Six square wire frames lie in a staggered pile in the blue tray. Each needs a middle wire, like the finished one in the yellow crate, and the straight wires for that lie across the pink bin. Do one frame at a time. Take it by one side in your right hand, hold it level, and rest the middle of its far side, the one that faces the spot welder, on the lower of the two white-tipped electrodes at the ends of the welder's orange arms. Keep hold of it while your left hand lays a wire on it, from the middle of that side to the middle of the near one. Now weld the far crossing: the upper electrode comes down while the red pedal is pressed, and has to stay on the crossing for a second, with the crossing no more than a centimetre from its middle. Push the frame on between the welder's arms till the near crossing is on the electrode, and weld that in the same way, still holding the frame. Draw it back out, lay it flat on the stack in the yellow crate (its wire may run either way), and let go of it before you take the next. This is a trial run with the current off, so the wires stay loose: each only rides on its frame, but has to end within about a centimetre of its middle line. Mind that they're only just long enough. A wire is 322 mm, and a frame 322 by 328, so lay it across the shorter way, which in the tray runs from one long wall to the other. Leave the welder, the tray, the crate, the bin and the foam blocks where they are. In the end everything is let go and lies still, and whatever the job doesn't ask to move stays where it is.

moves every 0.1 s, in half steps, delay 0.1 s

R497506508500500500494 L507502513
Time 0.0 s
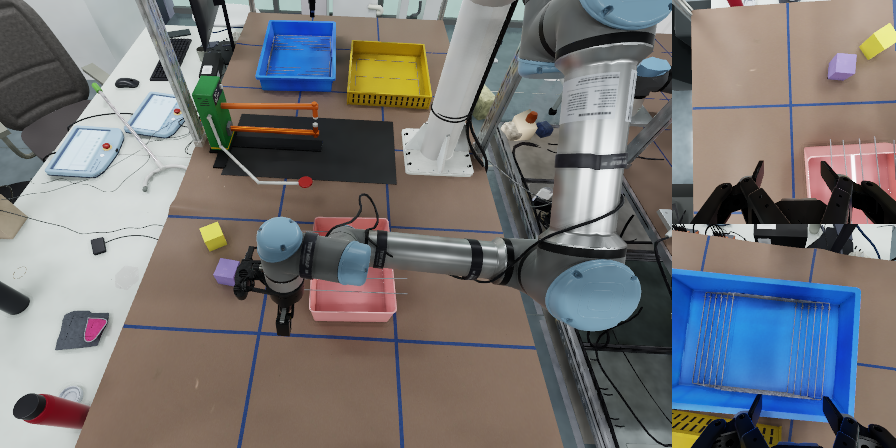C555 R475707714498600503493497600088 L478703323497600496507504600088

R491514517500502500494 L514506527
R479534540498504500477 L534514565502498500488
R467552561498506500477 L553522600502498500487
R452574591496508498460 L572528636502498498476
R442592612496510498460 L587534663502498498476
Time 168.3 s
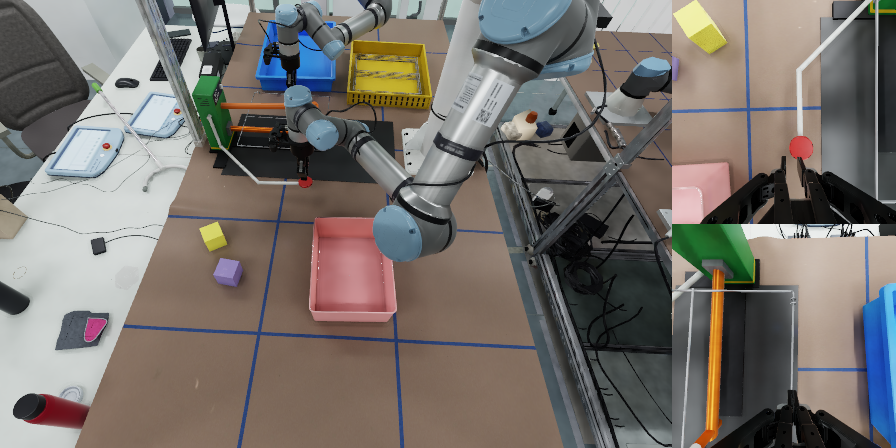C555 R464721568499600499506501600004 L479723453500600500506500600025

R727502484 L499446468500500500512
R732500485 L500466480
R732500485 L499480488
R734500485 L499490494
R732500485 L500494496
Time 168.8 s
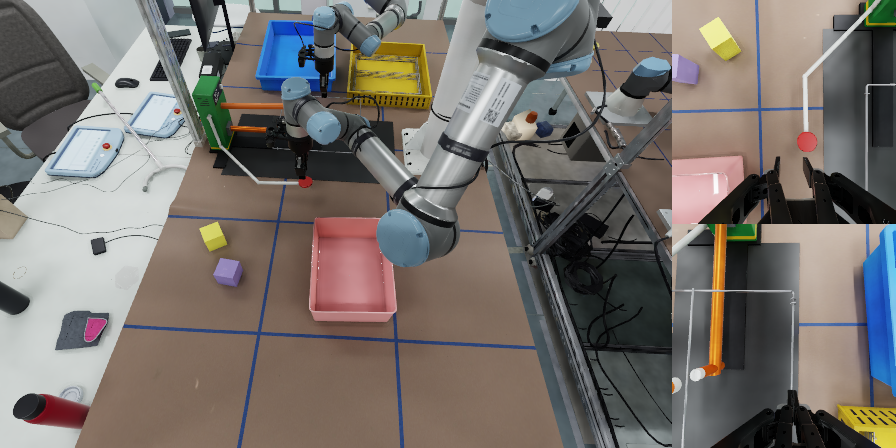C555 R497721565499600499506501600004 L478715448500600499506500600040

R732500485498500500497 L500496498
R707498508
R683498530
R640498584
R604498629
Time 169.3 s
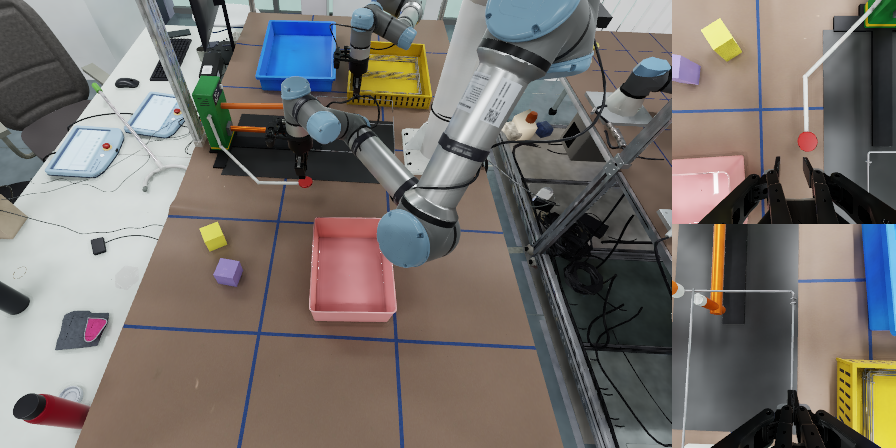C555 R529722566499600499506501600004 L478714448500600500506500600040

R575498668
R555498694498502498497
R549496708
R545494715498504498497
R548494719
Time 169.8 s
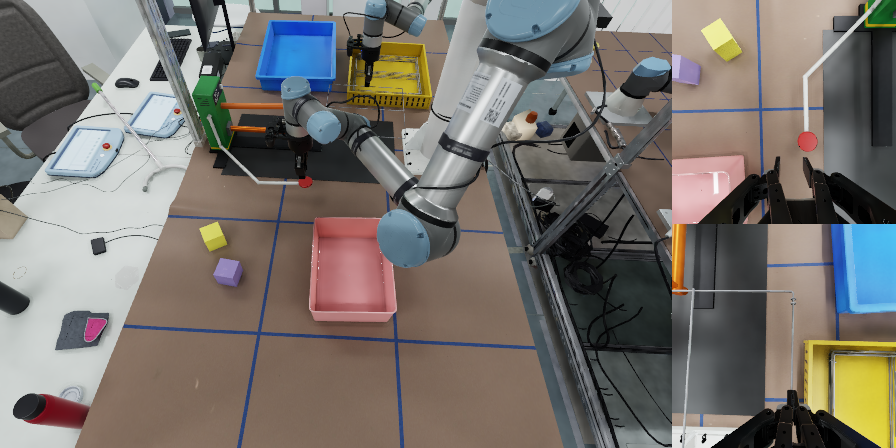C555 R541722594499600498507502600004 L478714448500600500506500600040

R552494718
R558494718
R564494717
R569496715
R573498714
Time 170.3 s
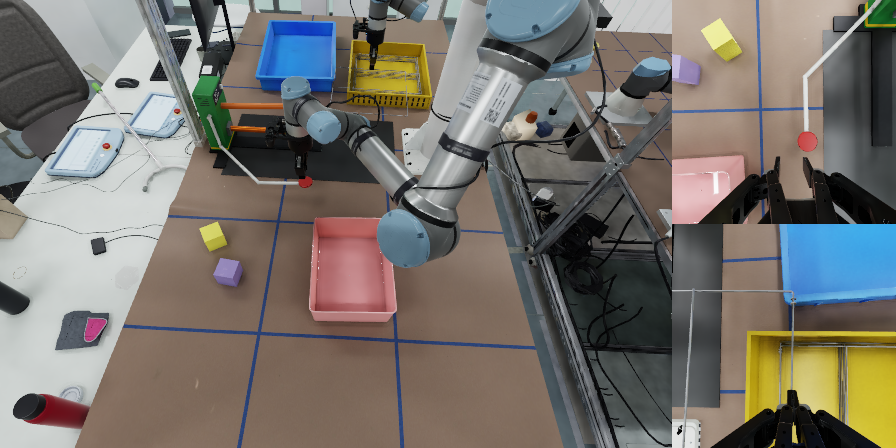C555 R549722627499600498508502600004 L478714448500600500506500600040

R577506712
R579514714
R581522712
R583526711
R583530711
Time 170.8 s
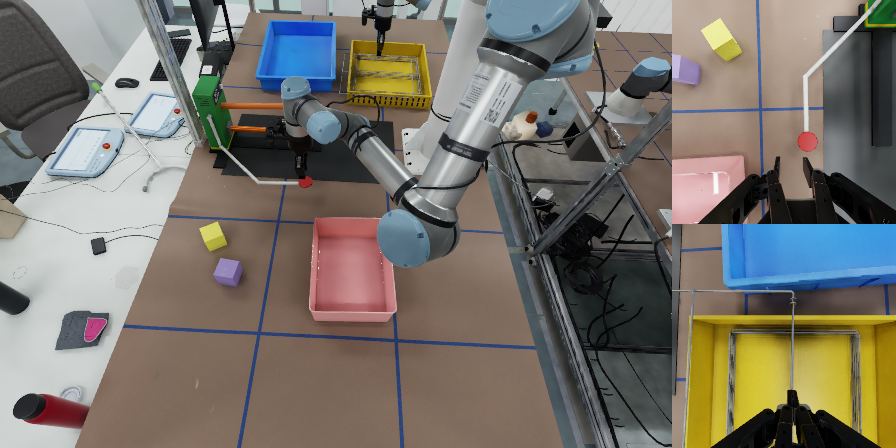C555 R558724656499600498508502600004 L478714448500600500506500600040

R583530711500498498497
R575542692
R567552671
R551558622
R535560581
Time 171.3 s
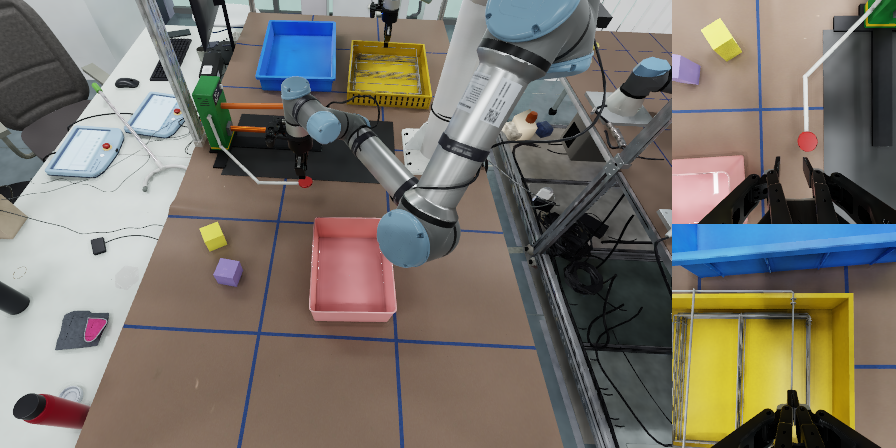C555 R570731688500600498508502600004 L478714448500600500506500600040

R522546546
R512530523
R505518508
R502510502
R502506498
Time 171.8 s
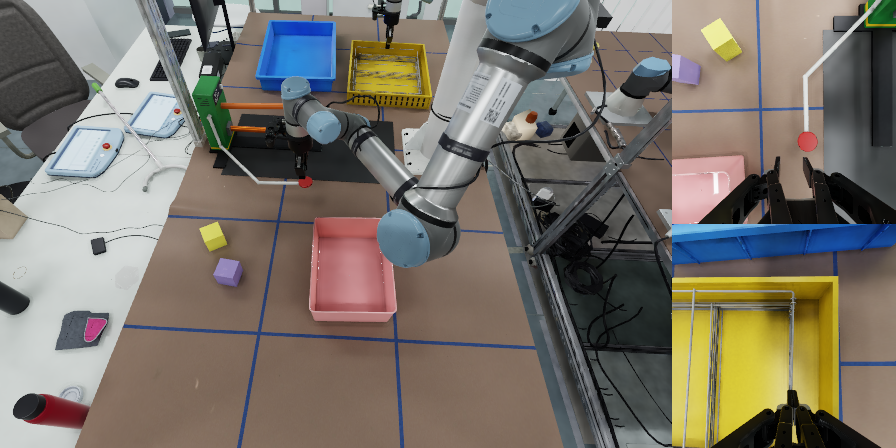C555 R573736694500600498508502600004 L478714448500600500506500600040

R502504498
hold
hold
hold
hold
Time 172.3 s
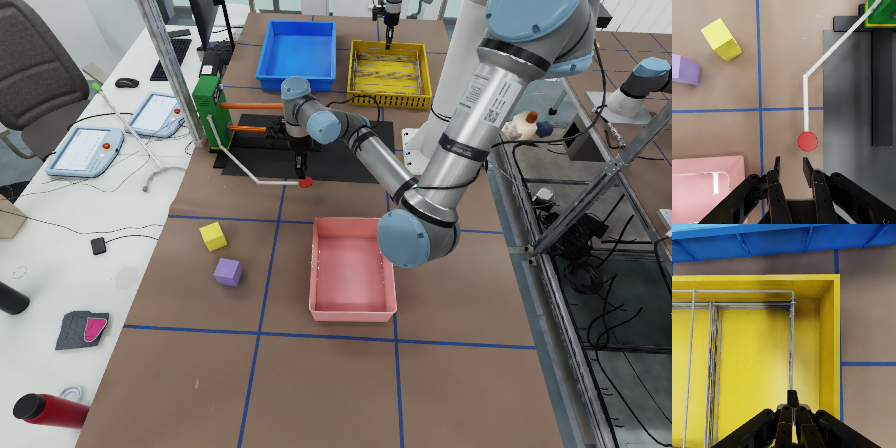C555 R573736694500600498507502600004 L478714448500600500506500600040

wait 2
R500512500
R500526500
R500540500
R500548500
R500540500
R500528500
R500516500500500502514
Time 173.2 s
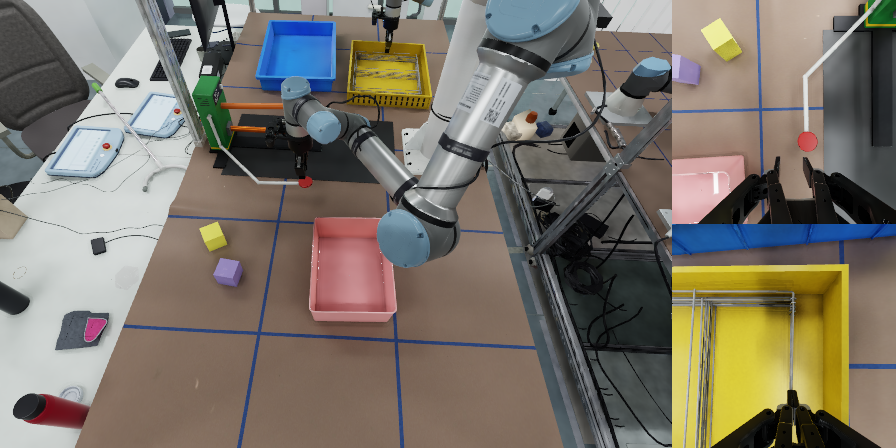C555 R573742693500600498507502600004 L478714448500600500506500600040

R500508500500500502511
R500504500500500502511
R500500500500500500511
R500484502
R500468502
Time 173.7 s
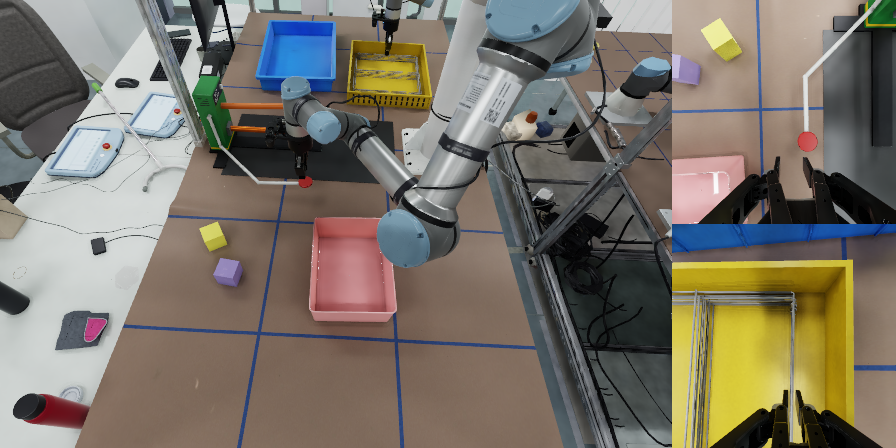C555 R573743693499600498507502600015 L478714448500600500506500600040

R500424502500500500507
R500384504502500500507
R502350504502500500513
R502330502500500500513
R502348502500500500510
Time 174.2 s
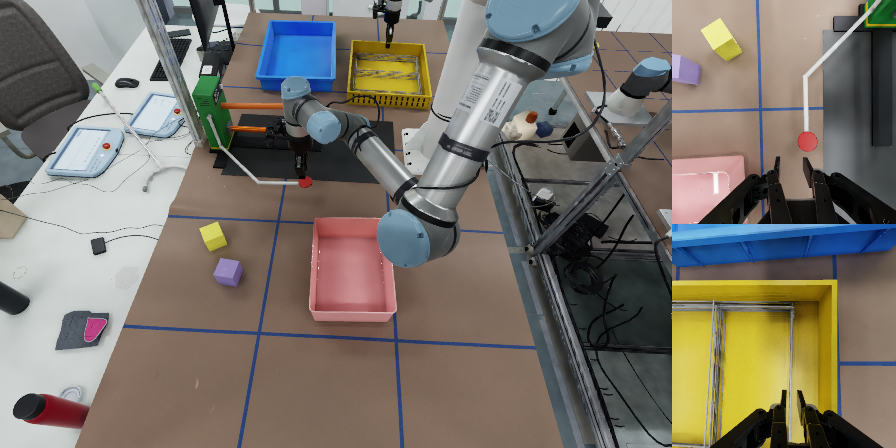C555 R573729693499600498507502600022 L478714448500600500506500600040

R504374500500500500508
R504414500
R504448500
R504472500
R502484500
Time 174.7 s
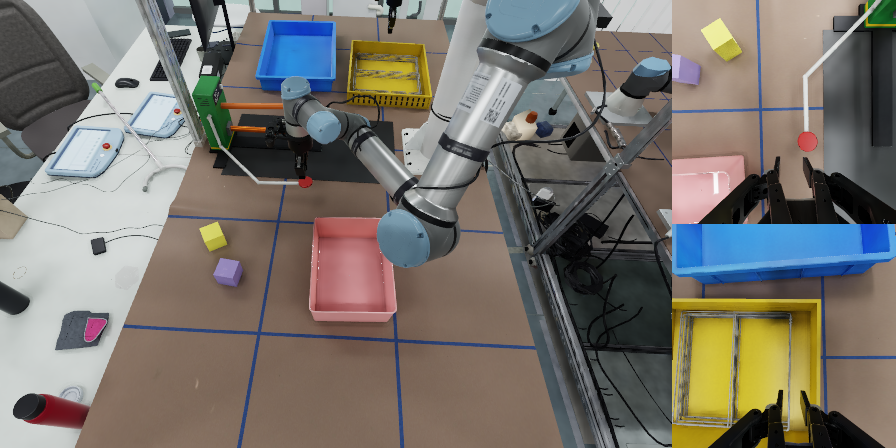C555 R573714693499600498507502600030 L478714448500600500506500600040

R502492500
R502494500
R502496500
hold
hold
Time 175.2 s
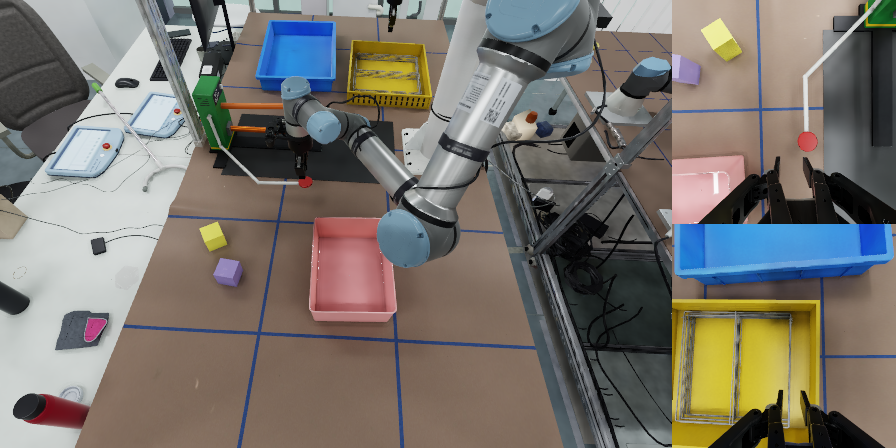C555 R573713693499600498507502600030 L478714448500600500506500600040

hold
hold
hold
hold
hold
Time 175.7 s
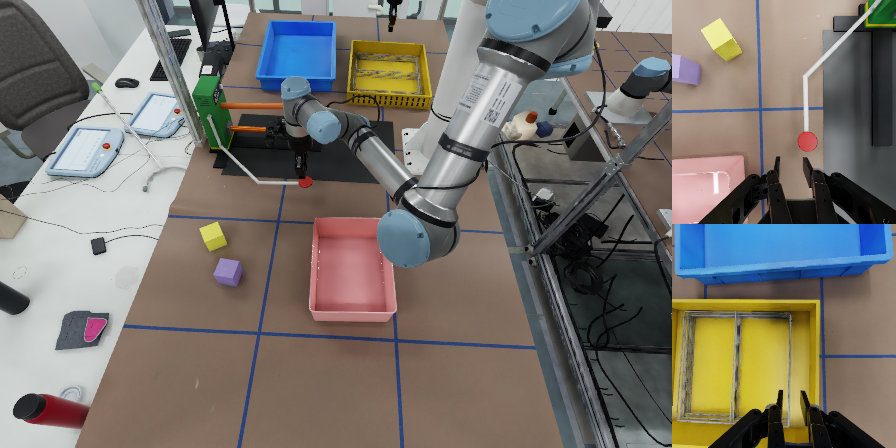C555 R573713693499600498507502600030 L478714448500600500506500600040

hold
hold
hold
hold
hold
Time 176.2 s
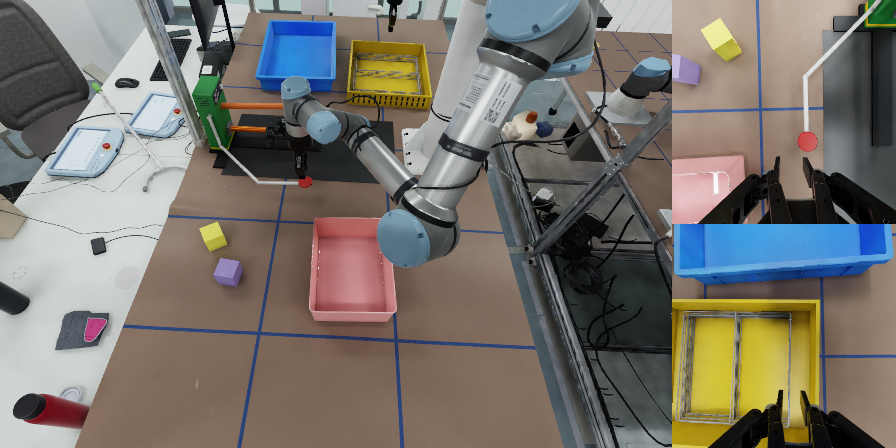C555 R573713693499600498507502600030 L478714448500600500506500600040

hold
hold
hold
hold
hold
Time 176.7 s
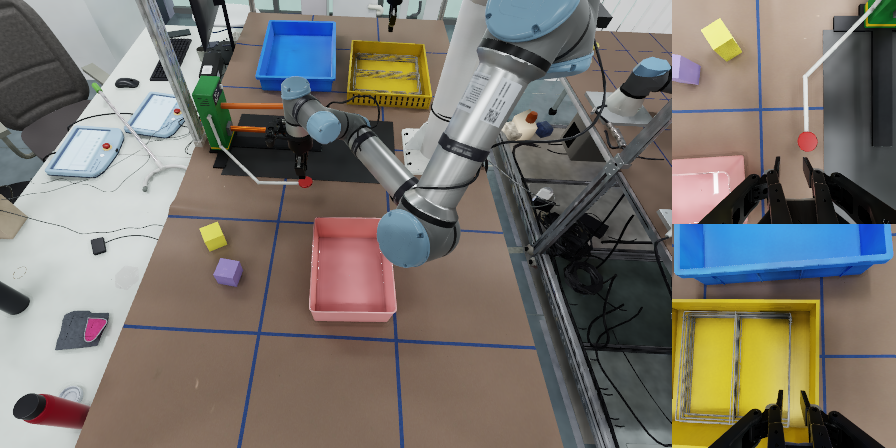C555 R573713693499600498507502600030 L478714448500600500506500600040

done
